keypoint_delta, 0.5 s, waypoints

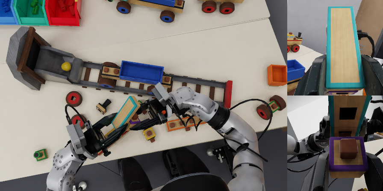R -32 626 82, -87 -24 -42, -49 31 82, 31. L -56 595 80, 80 -24 56, 48 -31 -82, 31. Camera 822, 0 97 23, 100 0 0

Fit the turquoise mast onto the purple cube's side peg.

R500500500484510526515491475 L502503501486509524516490473
